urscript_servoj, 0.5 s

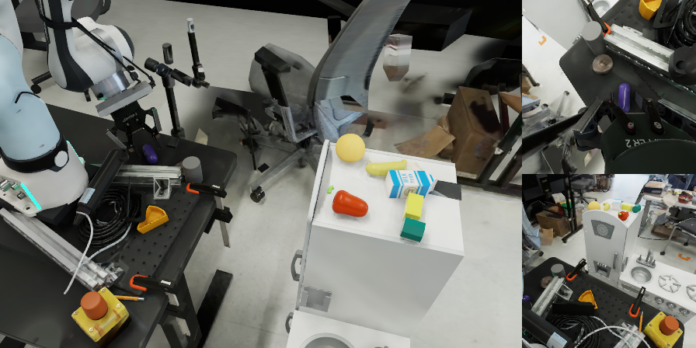R joints 40 13 31 -168 -90 147 20, 111 217 18, 44 -13 -89, -60 -78 -18, 54. Camera 665 -429 744, -24 66 -72, 94 34 0
servoj([0.6955, 0.2346, 0.5408, -2.9285, -1.5680, 2.5603, 0.3448])
rq_move(101)

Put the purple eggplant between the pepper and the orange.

servoj([0.6801, 0.2899, 0.5167, -2.9018, -1.6085, 2.5708, 0.3660])
rq_move(213)
